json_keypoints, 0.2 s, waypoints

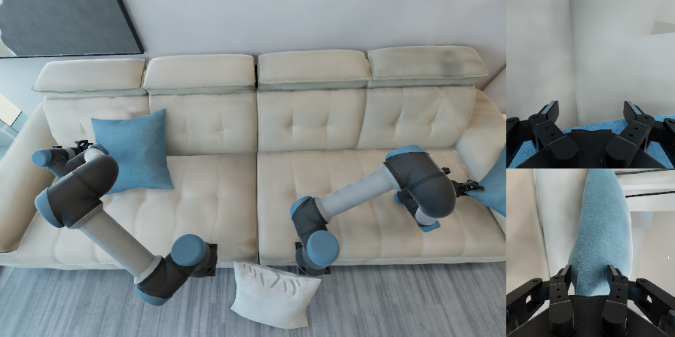R 259 -996 564, -10 -99 -13, -1 -13 99, 46. L 547 894 525, 64 -5 -77, 77 -3 64, 85. Camera -186 -12 1516, 53 2 -85, -1 -100 -3
{"right": {"points": [270.8, -877.9, 579.3, 259.0, -992.1, 531.4, 258.3, -1000.4, 596.5]}, "left": {"points": [469.9, 899.9, 616.8, 586.8, 892.6, 558.3, 506.3, 895.9, 491.1]}}

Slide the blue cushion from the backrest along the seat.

{"right": {"points": [337.1, -804.1, 580.4, 309.6, -917.4, 548.2, 308.4, -921.6, 578.4]}, "left": {"points": [458.7, 846.0, 616.5, 569.2, 830.3, 548.1, 483.4, 837.6, 488.2]}}
